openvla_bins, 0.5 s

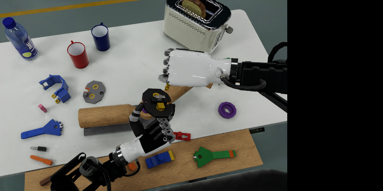R 72 -50 631, -29 31 91, -96 -6 -28, 16, tips -58 128 174, -66 169 193, -64 126 142, -82 132 131, -102 138 120. L 34 29 645, 7 -96 -26, 97 0 26, 80, tips 18 105 182, 17 215 187, 28 136 142, 50 141 136, 71 145 129. Camera 867, 0 -46 -89

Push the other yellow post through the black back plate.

117 137 132 132 129 121 0 128 128 128 128 128 128 128 128 128 128 128 128 128 128 128 128 128 128 128 128 128 101 128 128 128 128 128 128 128 128 128 128 128 128 128 128 128
